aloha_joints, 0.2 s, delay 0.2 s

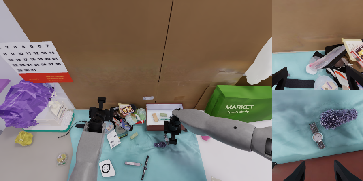R joints -48 -38 90 78 45 29 54, 501 -151 103, -5 4 -100, 16 99 3, 43. L joints -6 8 -1 -99 -1 41 -1, 594 271 246, 79 8 -61, -2 -99 -15, 89. Torso joints -75. Base. Camera 158 60 968, 63 1 -77, 1 -100 -1
[-0.109, 0.132, -0.019, -1.728, -0.019, 0.708, -0.014, 0.99, -0.842, -0.657, 1.579, 1.355, 0.787, 0.502, 0.941, 0.47, -0.075, 0.000, 0.000, 0.000]

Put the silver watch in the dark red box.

[-0.109, 0.132, -0.019, -1.728, -0.019, 0.708, -0.014, 1.00, -0.844, -0.621, 1.591, 1.302, 0.907, 0.636, 0.893, 0.47, -0.075, 0.000, 0.000, 0.000]
